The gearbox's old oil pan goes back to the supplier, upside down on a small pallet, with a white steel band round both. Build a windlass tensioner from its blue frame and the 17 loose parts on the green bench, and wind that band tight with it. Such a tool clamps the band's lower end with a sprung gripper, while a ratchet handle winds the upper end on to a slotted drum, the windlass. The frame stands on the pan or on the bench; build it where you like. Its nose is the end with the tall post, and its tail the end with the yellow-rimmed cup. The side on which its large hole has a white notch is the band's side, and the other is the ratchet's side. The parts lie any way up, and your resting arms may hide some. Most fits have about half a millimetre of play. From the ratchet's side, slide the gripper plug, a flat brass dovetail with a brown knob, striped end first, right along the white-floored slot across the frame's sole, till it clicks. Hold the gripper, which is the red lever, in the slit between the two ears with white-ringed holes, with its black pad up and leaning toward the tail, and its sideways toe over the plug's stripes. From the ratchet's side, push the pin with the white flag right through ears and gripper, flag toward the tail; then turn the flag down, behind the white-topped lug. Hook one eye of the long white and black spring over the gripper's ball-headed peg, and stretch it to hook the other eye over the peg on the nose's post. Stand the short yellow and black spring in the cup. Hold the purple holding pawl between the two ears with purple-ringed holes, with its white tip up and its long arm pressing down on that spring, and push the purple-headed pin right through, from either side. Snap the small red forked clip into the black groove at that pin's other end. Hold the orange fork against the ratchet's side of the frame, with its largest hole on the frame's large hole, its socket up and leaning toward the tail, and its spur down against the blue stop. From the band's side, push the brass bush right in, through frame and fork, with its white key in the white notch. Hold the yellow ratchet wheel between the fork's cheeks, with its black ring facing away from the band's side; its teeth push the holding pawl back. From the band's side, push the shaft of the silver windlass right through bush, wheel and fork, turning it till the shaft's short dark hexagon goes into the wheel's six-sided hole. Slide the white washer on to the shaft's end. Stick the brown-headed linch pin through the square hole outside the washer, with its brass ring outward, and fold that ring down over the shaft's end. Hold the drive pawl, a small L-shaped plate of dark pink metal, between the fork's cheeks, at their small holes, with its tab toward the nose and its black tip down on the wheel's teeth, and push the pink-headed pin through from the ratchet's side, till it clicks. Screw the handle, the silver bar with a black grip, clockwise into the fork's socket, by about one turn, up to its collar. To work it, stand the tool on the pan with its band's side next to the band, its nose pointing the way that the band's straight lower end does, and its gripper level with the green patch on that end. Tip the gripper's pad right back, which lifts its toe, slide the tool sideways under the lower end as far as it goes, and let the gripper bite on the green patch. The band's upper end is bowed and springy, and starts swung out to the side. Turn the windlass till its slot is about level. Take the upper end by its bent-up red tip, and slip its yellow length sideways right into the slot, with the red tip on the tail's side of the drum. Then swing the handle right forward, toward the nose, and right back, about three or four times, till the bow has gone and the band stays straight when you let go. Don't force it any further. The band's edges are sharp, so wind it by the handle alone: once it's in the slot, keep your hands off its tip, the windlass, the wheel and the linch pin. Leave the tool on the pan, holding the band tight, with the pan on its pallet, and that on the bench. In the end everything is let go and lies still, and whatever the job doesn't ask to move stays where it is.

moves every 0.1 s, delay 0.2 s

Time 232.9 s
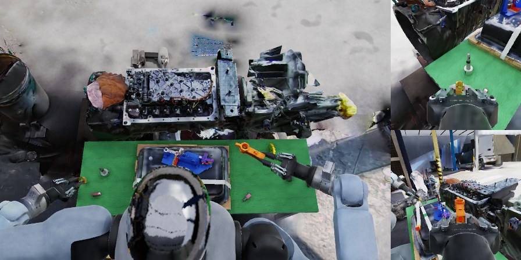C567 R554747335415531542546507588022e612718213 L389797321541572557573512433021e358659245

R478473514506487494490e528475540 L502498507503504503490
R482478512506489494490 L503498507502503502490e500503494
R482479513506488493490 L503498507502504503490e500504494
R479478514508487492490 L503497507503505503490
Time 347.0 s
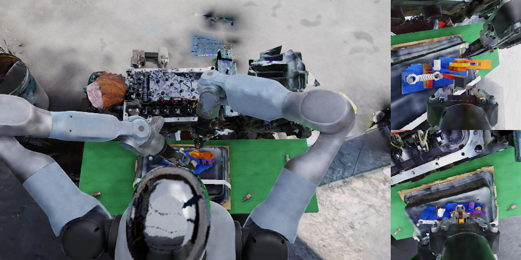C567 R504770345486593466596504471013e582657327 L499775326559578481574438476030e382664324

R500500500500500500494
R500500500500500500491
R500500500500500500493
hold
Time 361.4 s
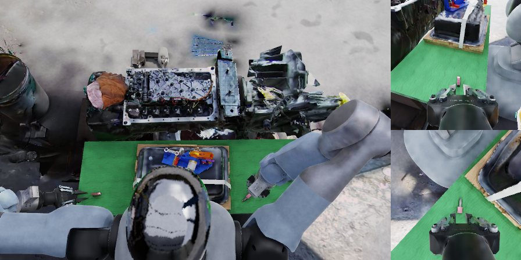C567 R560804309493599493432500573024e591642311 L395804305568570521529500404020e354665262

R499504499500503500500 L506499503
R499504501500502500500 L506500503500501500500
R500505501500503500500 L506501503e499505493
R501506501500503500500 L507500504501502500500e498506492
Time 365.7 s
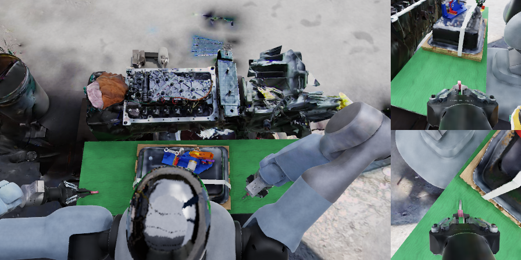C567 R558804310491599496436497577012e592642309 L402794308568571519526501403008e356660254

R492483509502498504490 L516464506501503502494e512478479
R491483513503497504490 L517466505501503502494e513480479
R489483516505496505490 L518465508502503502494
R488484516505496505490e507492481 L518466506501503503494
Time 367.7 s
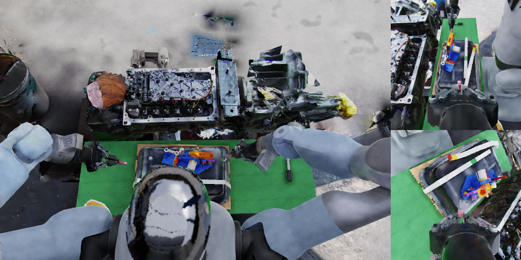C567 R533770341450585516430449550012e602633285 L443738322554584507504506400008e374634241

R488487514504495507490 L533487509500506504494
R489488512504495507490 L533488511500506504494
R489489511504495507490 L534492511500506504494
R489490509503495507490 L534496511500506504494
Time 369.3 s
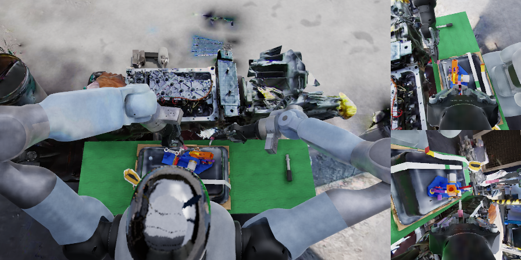C567 R517760353417555506447417518012e613655293 L494744337534594493475502403008e410617300

R497513498500497503490 L519521502499503502494
R499511498500497502490 L516517503499503501494e509516527
R498506499 L511510501e498516521
R498506498e490496512 L509509500
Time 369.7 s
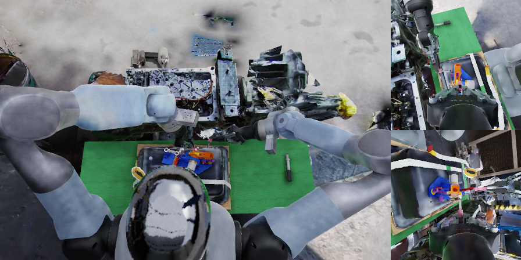C567 R516764353413550503451414515012e611658300 L501752339531595492471501404008e418621311

R496507497500500501490e488494515 L507509500
R498508496 L504510500
R498507495499499501490 L504508500500501501494e495513514
R498505496 L504507500e493514514
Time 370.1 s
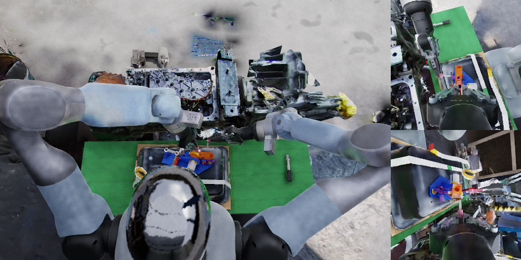C567 R515766353413549503452413514012e608657303 L503756339531595491471501404008e418625317

R498505498e489495511 L506505499
R498504498e487492512 L504505500
R499505497 L503505501
R499504498 L503505500
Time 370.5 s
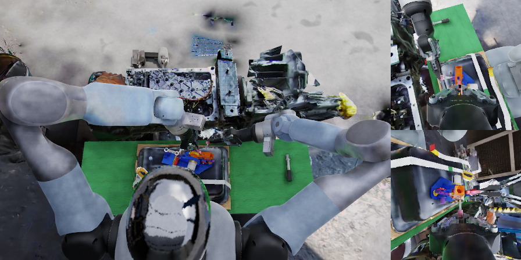C567 R514768351412548501453413514012e607657306 L504758339531595491470501405008e417628320

R499503498 L503503500e497507506
R499502497e493497506 L502501500e496506505
R499501498e493496506 L502500500
hold
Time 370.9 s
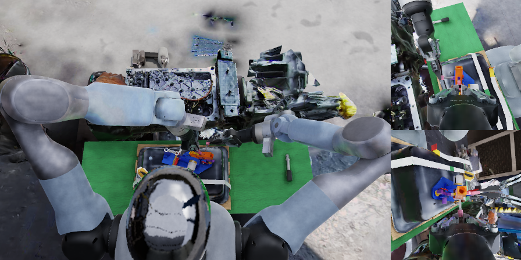C567 R514769351412548502453413514012e605656308 L505760339530595491470500405008e417630321

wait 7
R499500499 L501501500
hold
R499500498 L501502499
Re492494506 L502502499
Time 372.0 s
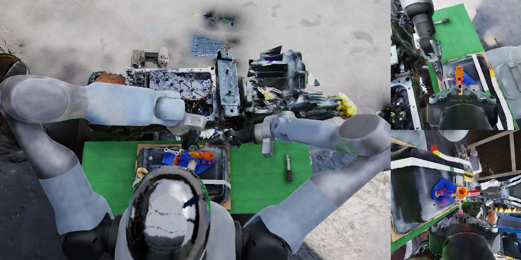C567 R513769351412548502453413515012e603655309 L505760339531595491470500405008e417630322

R500501498e490493507 L502502499
R500501498 L501502499
L501502499
L501502498
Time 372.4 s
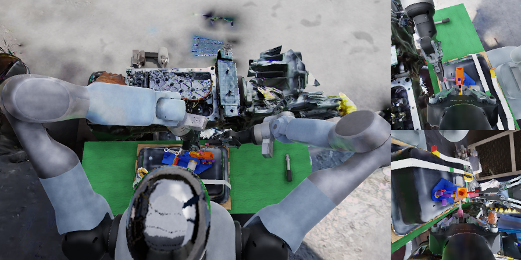C567 R513769350412548502453413515012e601654310 L506760339531595491470501405008e417631323

Re493496505 L501502498
Re491495507 L501502498e499504504
L501502498e499505504
L502502498
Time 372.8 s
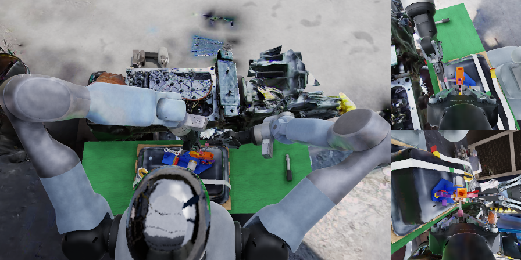C567 R513769350412548502453413515012e600653311 L506761339530595491470501405008e417631323

L500500500
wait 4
L500501499
L501501499500501501493
L501501498
L500501498
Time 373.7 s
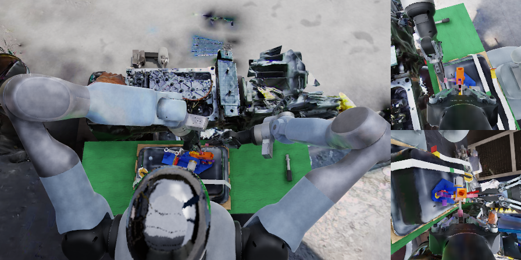C567 R513769350412548502453413515012e599652312 L506761339530595491470500405008e417632324

L500501498
L500501497
L500501497
L500501497
L500501497
L500501497
L500501497
L500501497
L500501497
L500501497
L500501497
L500501497
L500501497
L500501497
L499501497
L499500497
L499500497
L499500497
L499500497
L499500497
hold
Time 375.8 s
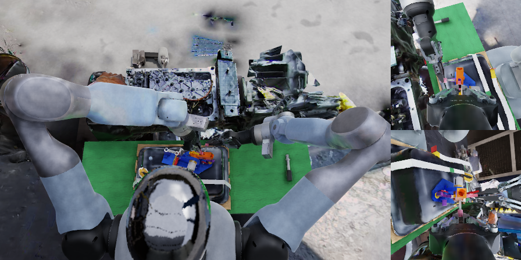C567 R513769350412548502453413515012e599652312 L506761338530595491469500405008e417632324

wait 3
L501501500
L502502499
L502503499500499499493
L502504499
L502504499
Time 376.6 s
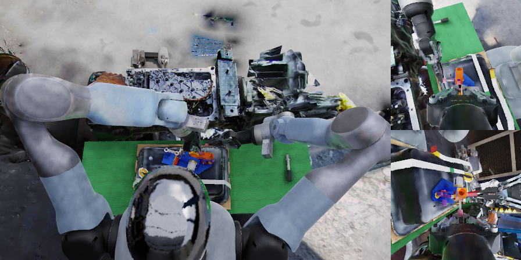C567 R513769350412548502453413515012e599652312 L507761338530595491470501405008e417632324

L502504499
L503504499
L503505499
L503504499
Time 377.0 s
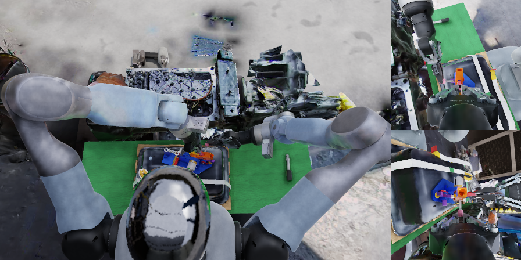C567 R513769350412548502453413515012e599652312 L507762338531595491470501405008e418632324

L503504499
L503503499
L503503499
L502502500
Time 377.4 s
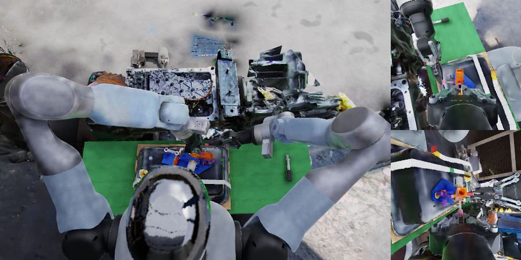C567 R513769350412548502453413515012e599652312 L508764338531595491470501405008e419633325

L501502500
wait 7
R500500499
R500501499499500500490
hold
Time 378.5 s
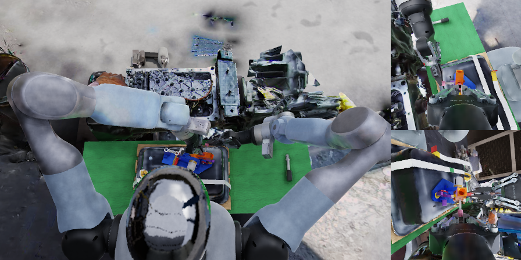C567 R513769350412548501453413515012e598652312 L509764337531595491470501405008e419634326

hold
R500501499
R500501498
R500501498e492496506
R499500497e490495506
R499500497
R499500497
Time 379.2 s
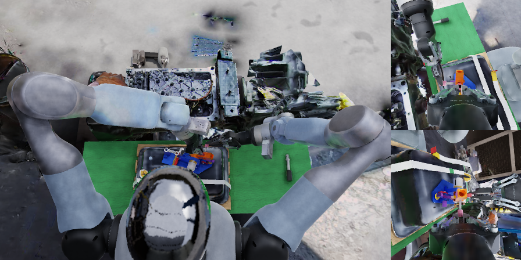C567 R513769349412548501453413515012e597652313 L509764337531595491470501405008e419634326

R499500497
R499500496
R498500496e494497504
R498500495e492496505
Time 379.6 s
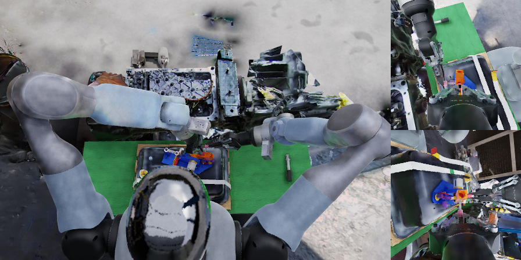C567 R513769349412548502453413515012e596650313 L509764338531595491470501405008e419634326

R498500495
R498500494
R499500496
R499500496
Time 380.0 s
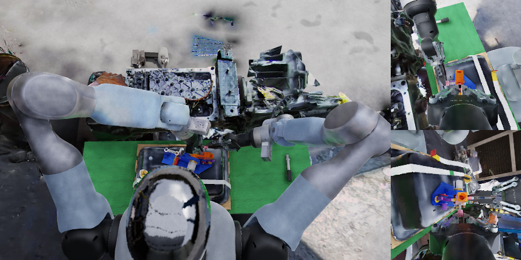C567 R512769347412548501453413516012e594650314 L509764338531595491470501405008e419634326

R498500495
R498500494
R497500493e495497503
R498500494e494497503
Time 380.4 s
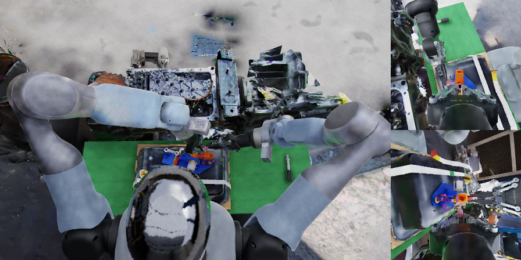C567 R512769346412548502453413515012e594649314 L509764338531595491470501405008e419634326

R498500495
R498500495
R498500496
R498500496
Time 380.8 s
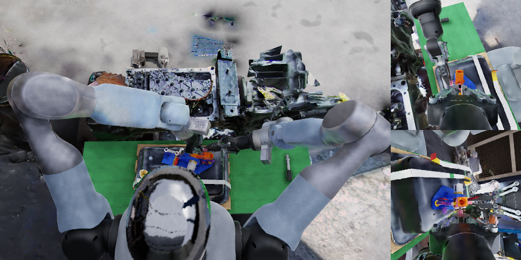C567 R511769344412548501453413515012e593648314 L509764338531595491470501405008e419634326

R498500496
R498500496
R498500495
R498500495
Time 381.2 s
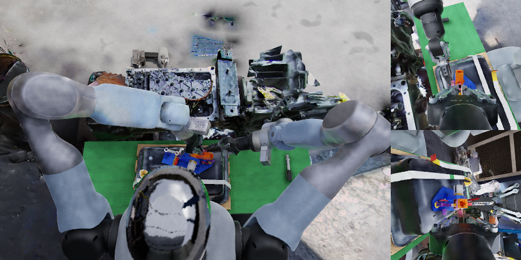C567 R511769344412548502452413515012e593648314 L509764338531595491470501405008e419634326

R498500495
R499500497
R499500498
R499500498
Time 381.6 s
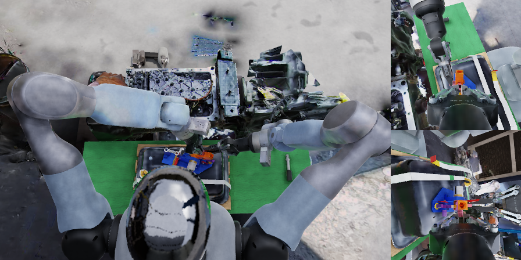C567 R511769343412548502453413515012e593648314 L509764338531595491470501405008e419634326

R499500498
R499500498
R499500498
R499500498
R499500498
hold
R499500498500499500514 L500501500500500500514
R499500498500499500508 L500501500500500500508
R499500499500499500506 L500500500500500500506
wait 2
